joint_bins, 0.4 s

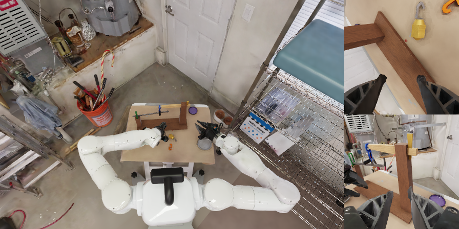R joints -1 6 -19 -127 79 2 5, 440 -189 245, 74 58 -32, 60 -80 -7, 21. L joints 5 -49 16 -115 14 40 -41, 465 34 121, 60 -23 -77, -56 56 -61, 52. Camera -99 3 1283, 50 -3 -86, -3 -100 2

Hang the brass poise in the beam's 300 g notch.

102 137 143 138 112 103 146 64 120 83 128 161 119 126 80 158
